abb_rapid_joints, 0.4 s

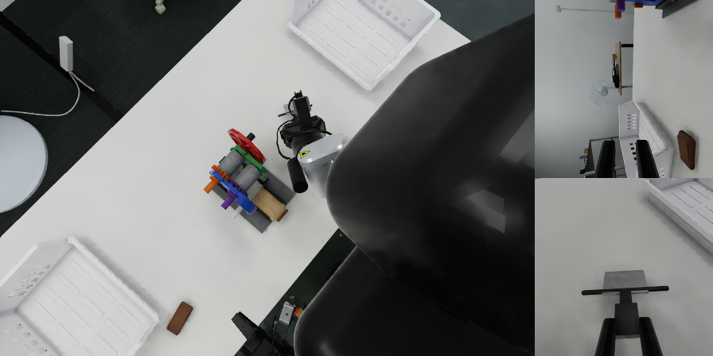R joints -29 -28 56 -92 25 88 10, 321 -227 70, 57 -49 -66, -55 -82 14, 24. L joints 12 52 -73 -99 -106 87 44, 100 264 183, 98 0 -17, -17 0 -98, 20. Camera 170 86 932, 13 -14 -98, -75 -66 0
T_ROB_R: MoveAbsJ [-29.4,-27.6,56.3,-91.7,25.3,88.3,10.5], vmax, fine, tool0;
T_ROB_R: g_MoveTo 23.7;
T_ROB_L: MoveAbsJ [11.9,51.8,-73.2,-99.5,-105.8,86.6,44.3], vmax, fine, tool0;
T_ROB_L: g_MoveTo 20.2;

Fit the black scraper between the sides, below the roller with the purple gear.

T_ROB_R: MoveAbsJ [-19.3,-21.7,63.6,-114.4,28.1,94.5,-9.5], vmax, fine, tool0;
T_ROB_R: g_MoveTo 0.0;
T_ROB_L: g_MoveTo 19.8;
